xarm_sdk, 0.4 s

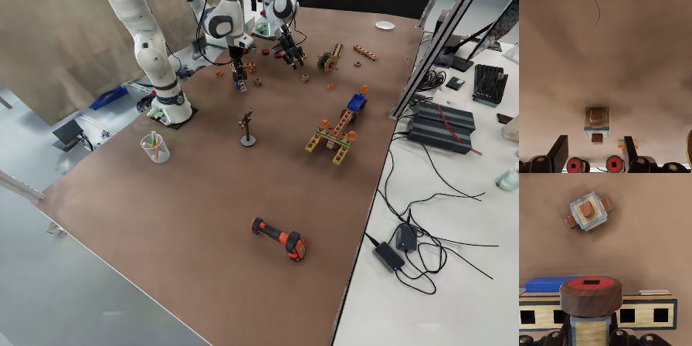R 158 -171 83, 1 1 -100, 72 -69 0, 32. L 398 108 65, 71 -26 -66, 34 94 0, 54. Camera 821 -1087 765, -29 48 -83, 87 49 -2
right.set_servo_cartesian([157.9, -171.2, 83.5, -179.8, -0.9, 46.1])
right.set_gripper_position(308)
left.set_servo_cartesian([398.2, 108.2, 64.6, 179.8, 48.9, 159.7])
left.set_gripper_position(517)

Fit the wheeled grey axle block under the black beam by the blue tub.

right.set_servo_cartesian([158.0, -171.2, 73.4, -179.8, -0.9, 46.1])
right.set_gripper_position(4)
left.set_servo_cartesian([422.0, 96.8, 48.7, 179.8, 48.9, 159.6])
left.set_gripper_position(513)
